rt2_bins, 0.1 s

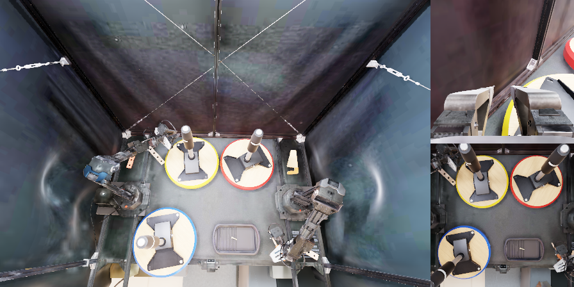R -255 -361 23, 0 -2 -100, -44 90 -2, 18. L 375 229 138, 61 -68 -41, -75 -66 0, 19. Camera -217 9 1240, 43 -1 -90, 2 -100 2

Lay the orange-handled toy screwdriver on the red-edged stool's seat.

0 135 130 136 128 128 122 255 128 128 128 128 128 128 177
